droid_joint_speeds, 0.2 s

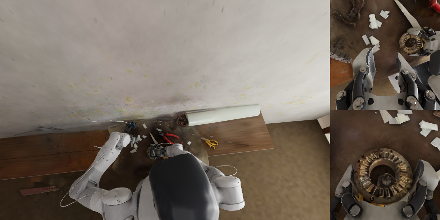R joints -81 -80 41 -66 -97 -34 3, 313 137 22, 16 85 -50, 99 -15 8, 102. L joints 70 -40 -52 -107 28 14 -71, 387 235 187, 21 -22 -95, -35 -93 14, 39. Camera 66 23 1395, 40 -3 -91, -11 -99 -2

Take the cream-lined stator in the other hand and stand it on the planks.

[-0.06, 0.05, 0.04, -0.22, 0.07, -0.04, 0.20, 0.51, 0.00, 0.00, 0.00, 0.00, 0.00, 0.00, 0.00, 0.70]
